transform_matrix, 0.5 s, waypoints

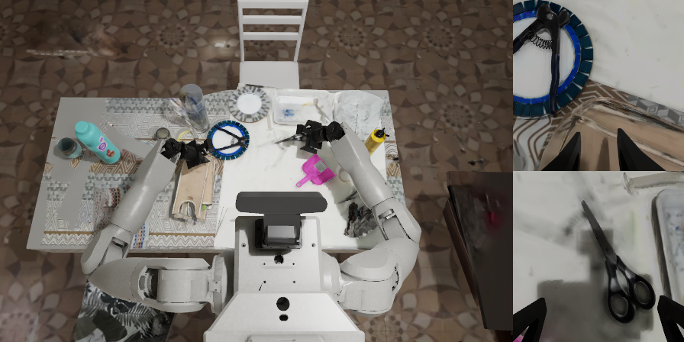R 619 -162 78, 23 50 -83, 97 -15 18, 89. L 503 257 122, 17 -52 -84, -96 -28 -2, 29. Camera -15 51 1409, 34 0 -94, 1 -100 1
right matrix: 0.030 0.972 0.235 0.619 0.852 -0.148 0.503 -0.162 0.523 0.185 -0.832 0.078; gripper: 0.089
left matrix: 0.225 -0.959 0.174 0.503 -0.806 -0.284 -0.520 0.257 0.548 -0.023 -0.836 0.122; gripper: 0.029

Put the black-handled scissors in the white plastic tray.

right matrix: -0.307 0.945 -0.112 0.678 0.875 0.326 0.358 -0.189 0.375 0.012 -0.927 0.070; gripper: 0.090
left gripper: 0.031
